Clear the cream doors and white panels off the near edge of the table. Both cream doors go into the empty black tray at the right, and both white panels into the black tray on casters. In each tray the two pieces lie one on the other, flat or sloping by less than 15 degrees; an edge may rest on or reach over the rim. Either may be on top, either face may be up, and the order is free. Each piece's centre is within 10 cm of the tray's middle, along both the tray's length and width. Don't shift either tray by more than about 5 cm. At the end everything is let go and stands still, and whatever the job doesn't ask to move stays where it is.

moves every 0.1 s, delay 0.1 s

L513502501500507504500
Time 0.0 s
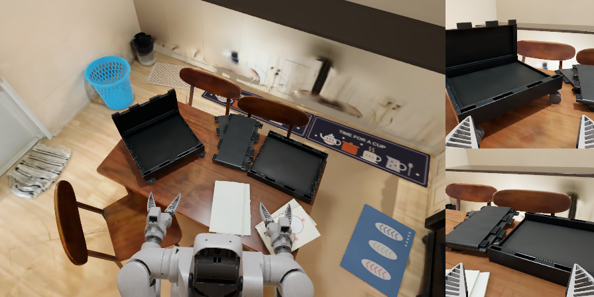C557 R571801368503538592600502496119e544746209 L440794375504534594600499496119e450747214

L526503501500514507500
L532505502500517508500e451509507
L532505502500517509500e448511511
L535505502500518509500
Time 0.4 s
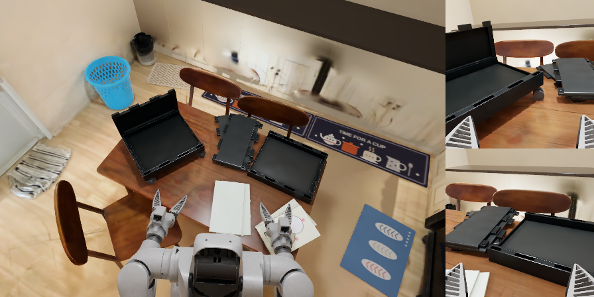C557 R571801368503538592600502496119e544746209 L452795377522536591596511472119e437751216

L534504502501518509500
L532504503502517509500
L532505502502517509500
L531505502502517508500
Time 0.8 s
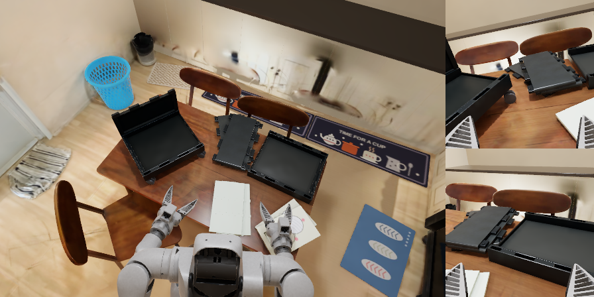C557 R571801368503538592600502496119e544746209 L464796379537538585586521453119e425756222

L531504503503518508500
L531504503503518509500
L530504503504517509500
L531504503504517508500
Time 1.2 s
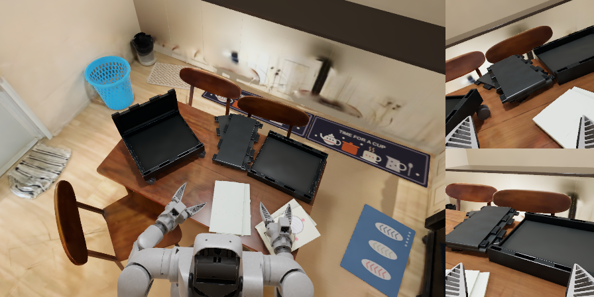C557 R571801368503538592600502496119e544746209 L477798381552541575569532435119e413762234

L532503503504518507500
L531503504505518507500
L531503504506517508500
L531503504507517508500
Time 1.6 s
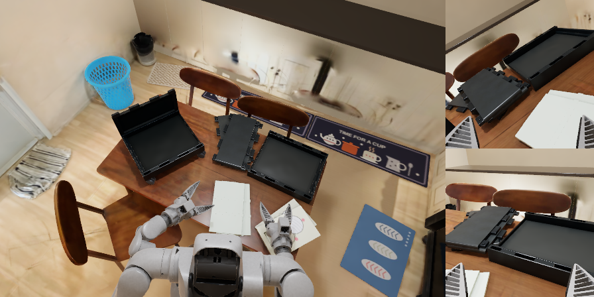C557 R571801368503538592600502496119e544746209 L490799382565543563547541422119e403768249

L531502504507518507500
L529503504506518507500
L529503504507517507500
L528503505507516507500
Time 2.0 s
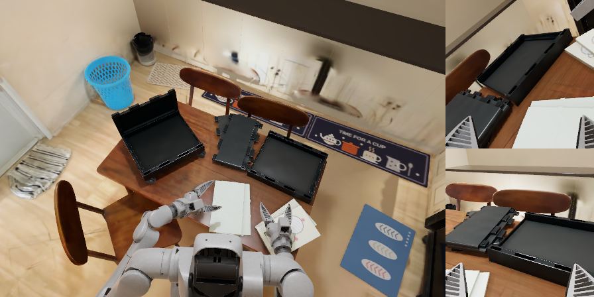C557 R571801368503538592600502496119e544746209 L504801383575545548523551417119e397771268

L527504506507516508500
L526504507508516509500
L525504507509515509500
L524505507509514509500
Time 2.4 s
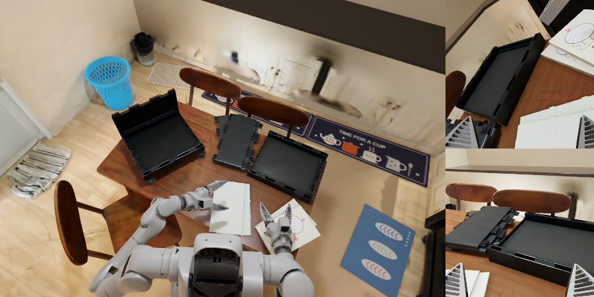C557 R571801368503538592600502496119e544746209 L517804383579551535498559419119e395772287

L523506507509514509500
L523506508509514510500
L523506508509514510500
L523504509510513509500
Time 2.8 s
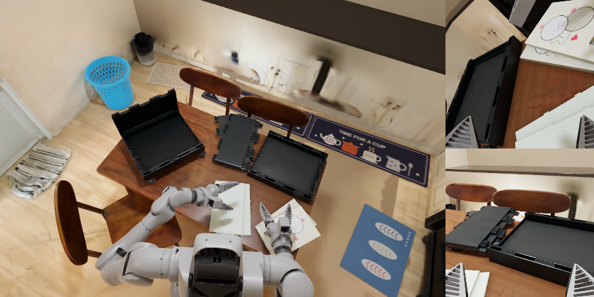C557 R571801368503538592600502496119e544746209 L527808384577559524473564428119e398772306

L523504509510513509500
L524505507509514509500e517489548
L525505508509514509500e518485549
L522504512510514509500
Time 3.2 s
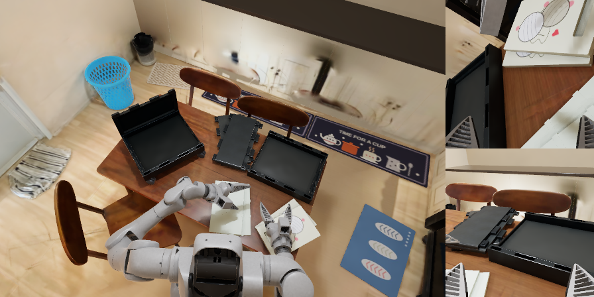C557 R571801368503538592600502496119e544746209 L538812384572567515451566443119e405770323

L524504510510515508500
L525504507509515508500
L526505506509515508500e527478543
L526505507509516507500e528472543
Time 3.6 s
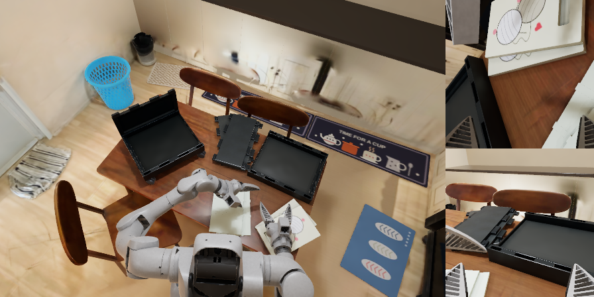C557 R571801368503538592600502496119e544746209 L549817383566575507432563463119e414765339

L524502511509516507500
L516498508506509504500
L515499505505508503500
L515505502505510504500e521477523
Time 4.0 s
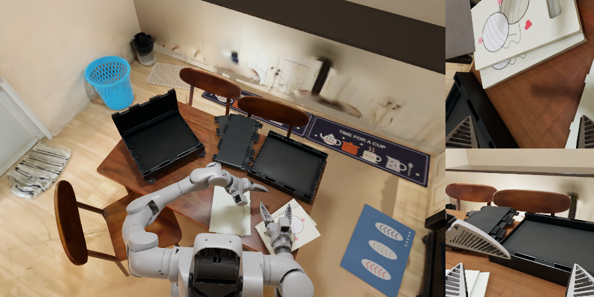C557 R571801368503538592600502496119e544746209 L556819385561579503423560479119e423757351

L516504503505510505500e523472524
L510497508504505502500
L510497505503505501500
L508502501502506502500
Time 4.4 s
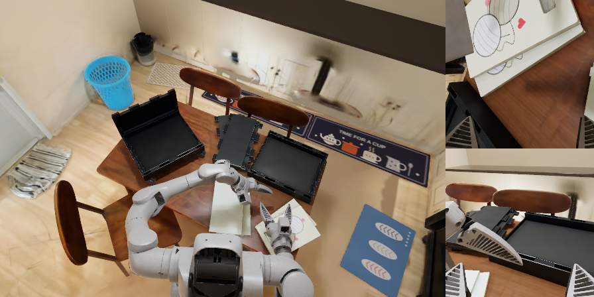C557 R571801368503538592600502496119e544746209 L560821386557582501418557490119e430750357

L509502501502506502500e514482512
L508501501502504502500e511481511
L506498505503503501500
L506498503502503501500
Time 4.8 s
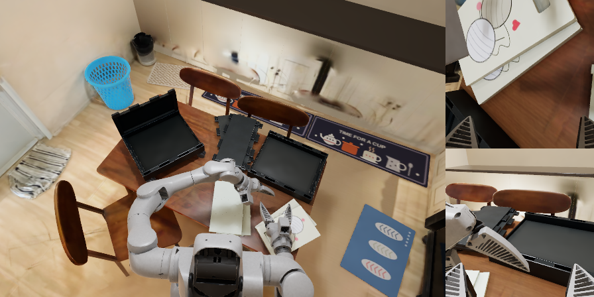C557 R571801368503538592600502496119e544746209 L563822386555584500416555497119e434746361

L505501500502504501500
L505501500502504501500
L504502501e508487506
L503500501e505488505
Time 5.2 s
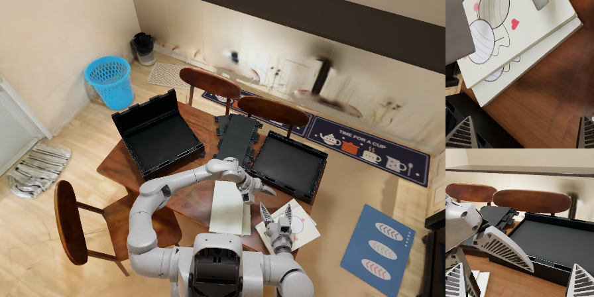C557 R571801368503538592600502496119e544746209 L565823385553585498416553502119e437744362

L501497505
L500498503
hold
hold
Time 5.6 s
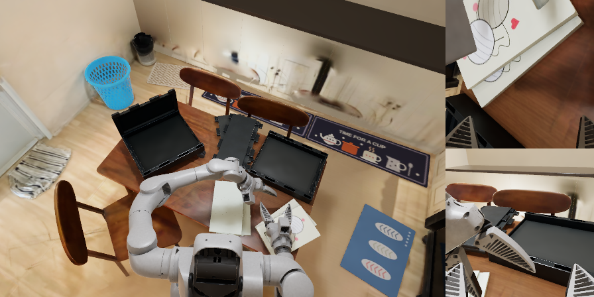C557 R571801368503538592600502496119e544746209 L565822386554584499416554502119e438742363

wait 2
L500510500
L500519500
L499524498
L500524497
L500520497
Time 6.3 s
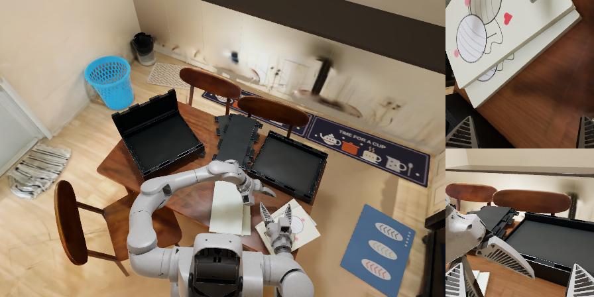C557 R571801368503538592600502496119e544746209 L565830386554584499416554502119e438744362

L500516498
L500513498
L500512498
L500511498
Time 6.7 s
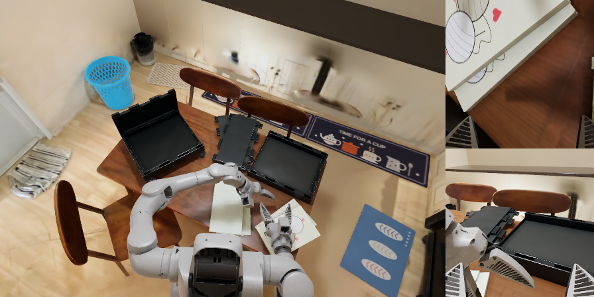C557 R571801368503538592600502496119e544746209 L565835386554584499416554501119e439746362

L500511498
L495508497
L490505497
L486503497
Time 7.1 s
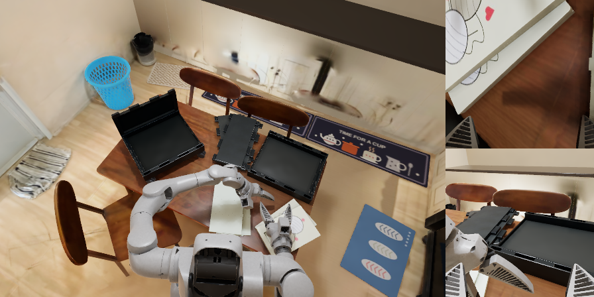C557 R571801368503538592600502496119e544746209 L564837386554584499416554502119e438746361

L484504498
L482503498
L480503498
L481504498
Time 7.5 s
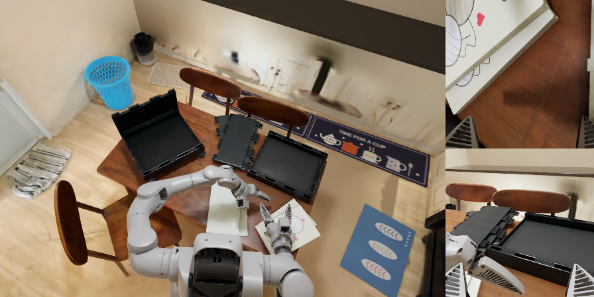C557 R571801368503538592600502496119e544746209 L559837385554584499416554502118e433747360

L483504498
L486503498
L491503499
L492503499
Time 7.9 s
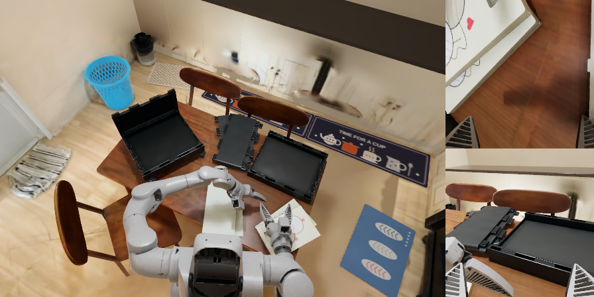C557 R571801368503538592600502496119e544746209 L554838384554584499416554502118e429747359

L492503498
L492502498
L493502498
L493502498
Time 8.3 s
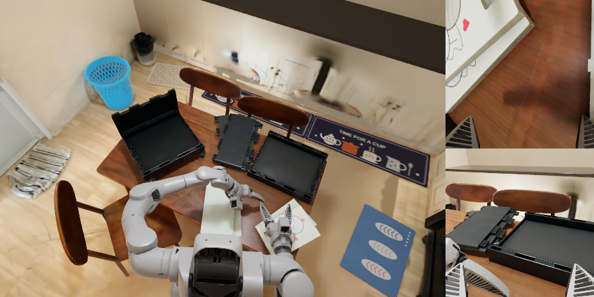C557 R571801368503538592600502496119e544746209 L552838384554584499416554502118e427747359

L493502498
L494502499
L496502499
L498501499
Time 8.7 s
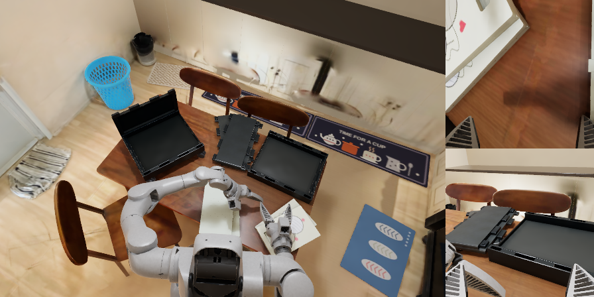C557 R571801368503538592600502496119e544746209 L550838384554584499416554502118e426747358

L499501498
L499501498
hold
hold
hold
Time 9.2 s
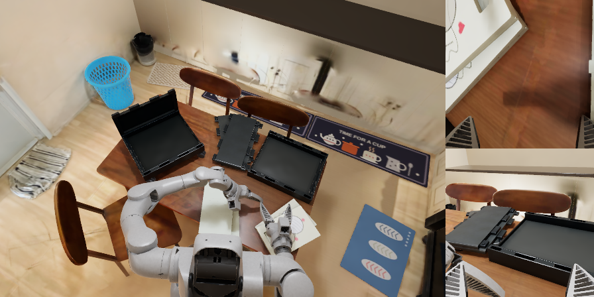C557 R571801368503538592600502496119e544746209 L550838384554584499416554502118e425746358

L501488501500500499460
L503476501500500497460
L500472498500497495470
L494477495499494495495
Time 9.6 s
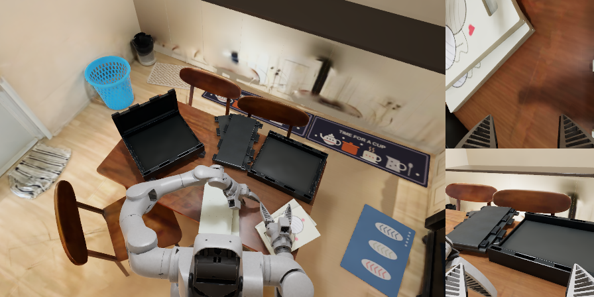C557 R571801368503538592600502496119e544746209 L550831384557582500418557502072e421746356

L483487486499489493500
L475493481500486492500
L468499476499484492500
L468499477500483492500
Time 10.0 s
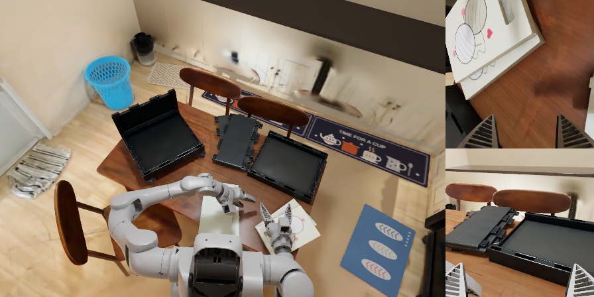C557 R571801368503538592600502496119e544746209 L543826377564576511425565489070e407748346

L478502484499489496500
L479502483499490496500
L475497483502486493500e470503459
L480500484500490496500e478504468
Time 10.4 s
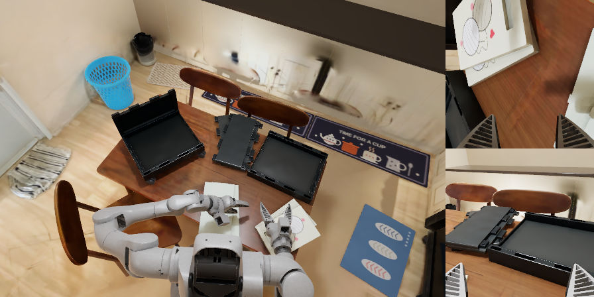C557 R571801368503538592600502496119e544746209 L533824372568569525434572479070e394750332

L479505479499490496500
L475500481502486493500
L480504482500490496500
L479505482500490496500
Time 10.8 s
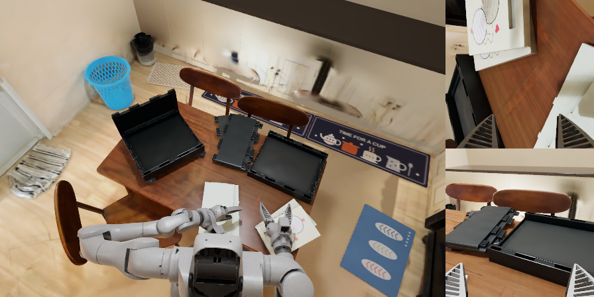C557 R571801368503538592600502496119e544746209 L525825364567565535442576471070e387750319

L475501482503486493500
L480505482500490496500
L479507482500490497500
L475502482504486494500
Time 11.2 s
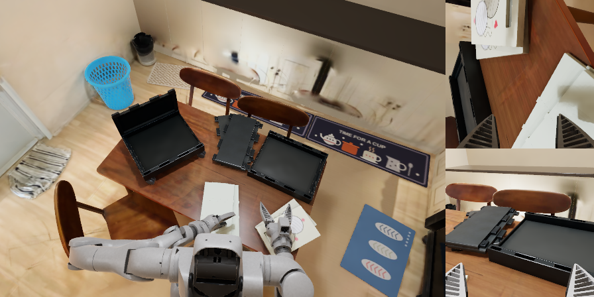C557 R571801368503538592600502496119e544746209 L518824359566558548452582467070e383750309

L481506483501490496500
L479509483501490496500
L474505483505486494500
L480509483502490497500e501512472
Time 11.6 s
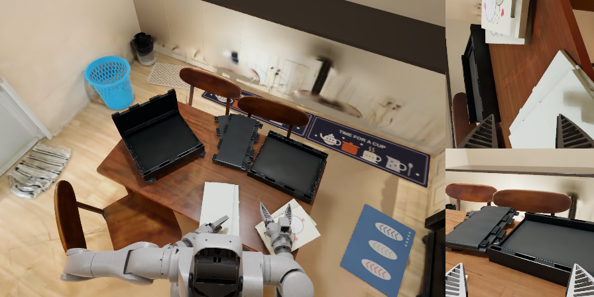C557 R571801368503538592600502496119e544746209 L509825352561549562465587465070e383754299

L481509483502490497500
L475507480505487495500
L481509482502490497500
L483507485502491497500
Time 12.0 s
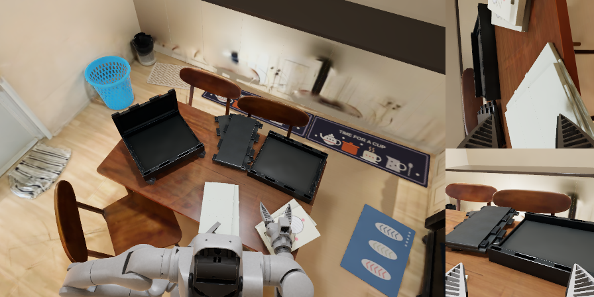C557 R571801368503538592600502496119e544746209 L501828345553544572473590465070e385760288

L482503488505490496500
L480509484504490497500
L489506490502494499500
L491505492501495499500
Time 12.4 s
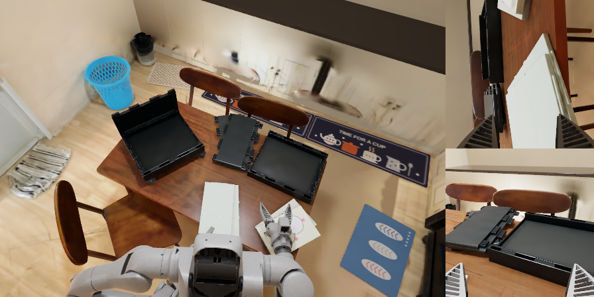C557 R571801368503538592600502496119e544746209 L495829341546537580481593468070e388764280

L490502493502495499500
L489504493502495499500e504503479
L491503495502495499500e504502480
L494505489500496499500
